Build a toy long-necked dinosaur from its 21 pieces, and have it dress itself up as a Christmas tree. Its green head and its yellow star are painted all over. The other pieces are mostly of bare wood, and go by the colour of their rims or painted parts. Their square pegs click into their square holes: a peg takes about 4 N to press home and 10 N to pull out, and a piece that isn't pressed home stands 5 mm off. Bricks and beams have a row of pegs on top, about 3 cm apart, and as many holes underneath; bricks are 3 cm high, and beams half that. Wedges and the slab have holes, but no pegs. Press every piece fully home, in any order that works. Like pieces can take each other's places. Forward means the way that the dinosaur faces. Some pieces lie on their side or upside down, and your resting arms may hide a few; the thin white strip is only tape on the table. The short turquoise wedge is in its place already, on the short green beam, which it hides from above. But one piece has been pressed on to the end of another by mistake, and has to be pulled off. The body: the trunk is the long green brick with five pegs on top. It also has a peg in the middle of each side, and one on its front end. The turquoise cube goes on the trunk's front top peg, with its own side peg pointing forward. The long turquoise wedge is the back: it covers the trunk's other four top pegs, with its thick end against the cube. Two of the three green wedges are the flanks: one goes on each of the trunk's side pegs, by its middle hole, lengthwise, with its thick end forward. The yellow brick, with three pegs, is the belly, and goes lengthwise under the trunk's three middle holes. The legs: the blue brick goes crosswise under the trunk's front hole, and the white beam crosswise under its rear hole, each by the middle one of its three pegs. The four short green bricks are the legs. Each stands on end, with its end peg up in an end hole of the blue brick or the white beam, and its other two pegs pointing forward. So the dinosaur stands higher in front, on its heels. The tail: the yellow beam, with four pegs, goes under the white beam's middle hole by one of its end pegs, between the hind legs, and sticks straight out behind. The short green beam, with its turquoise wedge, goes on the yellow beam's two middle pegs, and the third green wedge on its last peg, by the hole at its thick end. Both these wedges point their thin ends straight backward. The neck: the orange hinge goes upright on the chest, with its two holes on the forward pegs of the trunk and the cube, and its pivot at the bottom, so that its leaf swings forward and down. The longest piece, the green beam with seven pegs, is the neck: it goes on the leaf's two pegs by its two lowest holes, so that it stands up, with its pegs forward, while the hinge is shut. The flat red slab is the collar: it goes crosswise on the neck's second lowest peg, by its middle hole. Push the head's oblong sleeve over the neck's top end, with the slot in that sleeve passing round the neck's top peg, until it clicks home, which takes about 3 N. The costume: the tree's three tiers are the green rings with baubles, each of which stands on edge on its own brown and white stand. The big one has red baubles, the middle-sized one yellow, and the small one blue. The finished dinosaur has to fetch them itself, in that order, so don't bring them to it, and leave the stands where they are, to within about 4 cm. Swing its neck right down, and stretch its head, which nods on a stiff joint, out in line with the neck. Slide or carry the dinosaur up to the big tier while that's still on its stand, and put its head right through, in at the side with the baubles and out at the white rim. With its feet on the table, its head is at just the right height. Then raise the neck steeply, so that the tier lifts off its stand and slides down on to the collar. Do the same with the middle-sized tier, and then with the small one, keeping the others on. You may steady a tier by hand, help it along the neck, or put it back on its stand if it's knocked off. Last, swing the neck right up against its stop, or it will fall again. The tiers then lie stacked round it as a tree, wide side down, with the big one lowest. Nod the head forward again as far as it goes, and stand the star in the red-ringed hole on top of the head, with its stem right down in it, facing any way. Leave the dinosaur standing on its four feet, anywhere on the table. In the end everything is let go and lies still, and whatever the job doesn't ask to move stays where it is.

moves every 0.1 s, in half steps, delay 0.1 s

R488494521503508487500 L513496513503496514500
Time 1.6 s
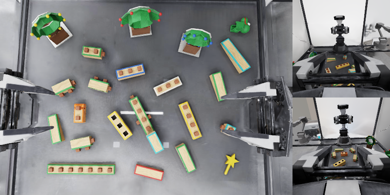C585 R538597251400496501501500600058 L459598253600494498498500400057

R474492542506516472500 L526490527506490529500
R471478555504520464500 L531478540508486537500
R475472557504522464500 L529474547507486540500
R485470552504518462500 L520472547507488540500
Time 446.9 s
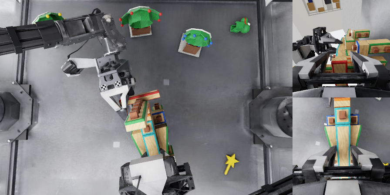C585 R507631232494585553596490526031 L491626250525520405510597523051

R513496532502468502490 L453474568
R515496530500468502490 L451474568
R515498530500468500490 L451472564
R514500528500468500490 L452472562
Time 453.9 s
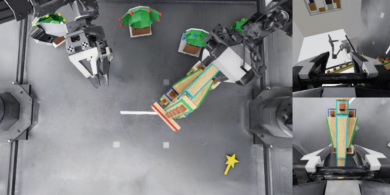C585 R546637281469591474425494566051 L478619267526519405509597522051

R529482584516484500486
R531490583516484500486
R532492583516484500492
R521494561512488499500
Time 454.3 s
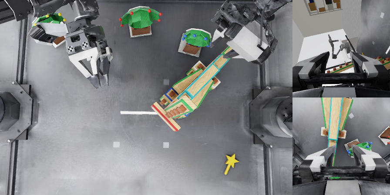C585 R551635295471593479418487556039 L478619267526519405509597522051

R525498558512488499500
R533504565512484499500
R541506575514484499500
R531502559510490498500
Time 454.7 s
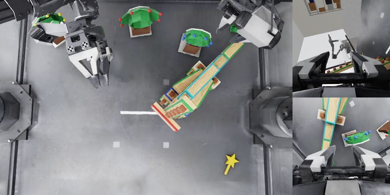C585 R557637305474595483413484546039 L478619267526519405509597522052

R532508554510490498500
R539516555510486498500
R549522565512484497500
R538514551510490498500
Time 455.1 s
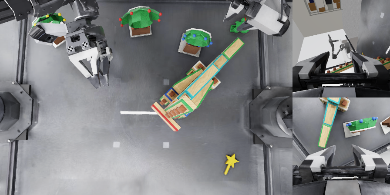C585 R564641314477596485409483537039 L478619267526519405509597522052

R539518549508490498500
R544524550509486496500
R553530556509486496500
R540520544508490498500
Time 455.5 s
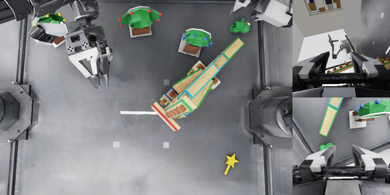C585 R572646322479597488406484528039 L478619267526519405509597522052

R542522540508490498500
R550530540507486496500
R557536545507484496500
R547526535505490497500
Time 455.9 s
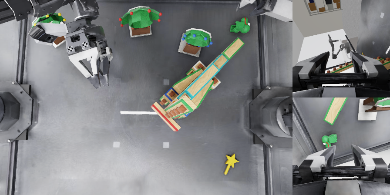C585 R578651327481598489403484521039 L478619267526519405509597522052

R545528529505490497500
R545530529505486497500
R546532525503488495500
R541528520503492495500
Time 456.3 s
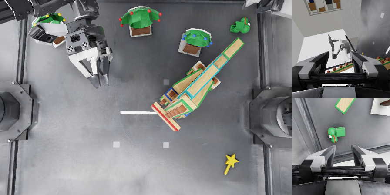C585 R587658333484598489402485512039 L478619267526519405509597522052

R527526512503494497500
R518524508
R511524502500496500500
R512520499
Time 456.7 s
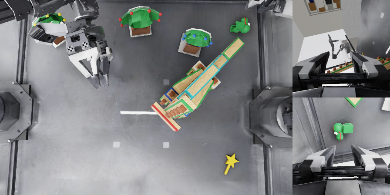C585 R590663335485598491401486508039 L478619267526519405509597522052

R510516500
R510516498500498498500
R508514498
R508514498
